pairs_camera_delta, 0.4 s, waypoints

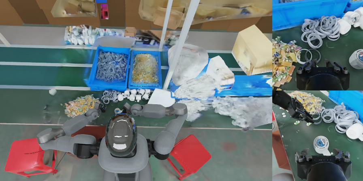R -162 211 1477, -56 16 82, 51 -71 49, 80. L -323 181 1521, 15 -7 99, 96 24 -13, 27. Camera 1427, 2 -54 -84

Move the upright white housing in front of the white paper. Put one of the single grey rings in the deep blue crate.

R: position x=-21 y=+2 z=+31 rotation rx=+0.3 ry=+0.3 rz=-0.4 grip=-4 | L: position x=+5 y=-3 z=+37 rotation rx=-0.1 ry=+0.0 rz=-0.1 grip=-4
